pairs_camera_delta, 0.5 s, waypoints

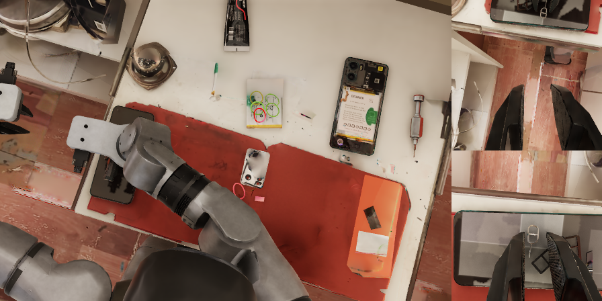R -185 4 916, -45 8 89, 21 -96 20, 16. L -301 -41 848, 52 24 82, -13 97 -20, 21. Camera 932, 0 -19 -98

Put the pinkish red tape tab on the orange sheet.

R: position x=+101 y=+24 z=-22 rotation rx=-0.6 ry=+4.1 rz=-3.0 grip=-1 | L: position x=+0 y=+0 z=+0 rotation rx=-0.1 ry=+0.0 rz=+0.0 grip=-1
